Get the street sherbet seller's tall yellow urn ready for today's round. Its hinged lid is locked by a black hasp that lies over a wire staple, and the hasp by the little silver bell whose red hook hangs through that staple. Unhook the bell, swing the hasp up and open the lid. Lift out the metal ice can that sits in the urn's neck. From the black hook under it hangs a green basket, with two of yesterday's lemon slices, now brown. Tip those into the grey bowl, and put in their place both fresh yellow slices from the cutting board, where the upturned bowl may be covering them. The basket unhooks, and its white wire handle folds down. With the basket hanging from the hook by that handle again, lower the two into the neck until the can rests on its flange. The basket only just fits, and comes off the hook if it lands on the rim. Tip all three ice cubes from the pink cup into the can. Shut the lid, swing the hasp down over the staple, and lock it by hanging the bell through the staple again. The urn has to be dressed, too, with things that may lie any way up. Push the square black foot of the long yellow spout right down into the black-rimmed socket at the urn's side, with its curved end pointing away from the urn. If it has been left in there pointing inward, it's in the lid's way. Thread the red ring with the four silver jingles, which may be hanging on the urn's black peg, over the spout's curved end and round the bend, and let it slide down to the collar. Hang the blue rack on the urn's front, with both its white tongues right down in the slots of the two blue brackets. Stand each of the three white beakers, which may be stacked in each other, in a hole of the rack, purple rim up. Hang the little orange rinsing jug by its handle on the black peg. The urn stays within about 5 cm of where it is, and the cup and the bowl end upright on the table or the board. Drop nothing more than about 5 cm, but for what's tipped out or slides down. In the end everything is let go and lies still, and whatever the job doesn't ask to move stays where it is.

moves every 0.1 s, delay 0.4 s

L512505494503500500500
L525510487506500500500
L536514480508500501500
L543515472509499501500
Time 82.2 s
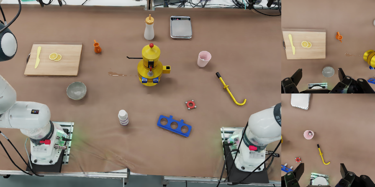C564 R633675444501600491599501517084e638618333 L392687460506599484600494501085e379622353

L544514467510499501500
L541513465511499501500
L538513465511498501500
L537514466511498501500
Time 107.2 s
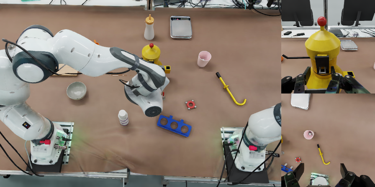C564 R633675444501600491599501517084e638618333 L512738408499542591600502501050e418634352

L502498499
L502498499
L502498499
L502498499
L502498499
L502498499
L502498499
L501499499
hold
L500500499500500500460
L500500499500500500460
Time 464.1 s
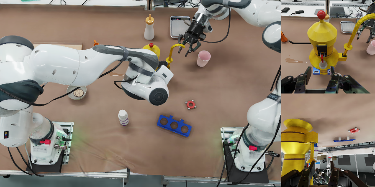C564 R558741429452542423585498447038e644662390 L513732393497570571600501504046e412625329

R534510476505514494500
R533511474506516494500
R535514471506517494500
R528517462507517493529
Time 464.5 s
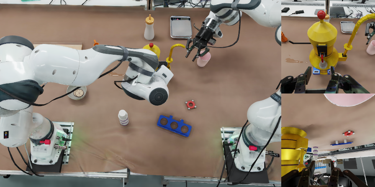C564 R568745423448547429579495439038e649650382 L513732393497570571600501504046e412625329

R519519455507517493529
R511521451507517492529
R506522448507517492517
R505522448507517491506
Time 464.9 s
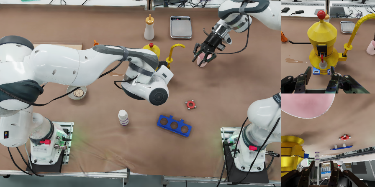C564 R577749418442553438571495430038e651640373 L513732393497570571600501504046e412625329

R506522448507517491500
R509516461506513492500
R510516462506513492500
R509516463507514492500
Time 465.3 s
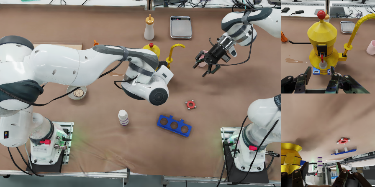C564 R578756406437558449560495420067e648630362 L513732393497570571600501504046e412625329

R508519462507515492500
R510517466506512492500
R512515469505511492500
R511512475505510493500
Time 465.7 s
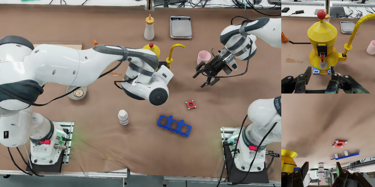C564 R577762394435564459550496413067e642624352 L513732393497570571600501504046e412625329

R509511478505510494500
R508510481505508494500
R508508483504507494500
R508506487504506494500
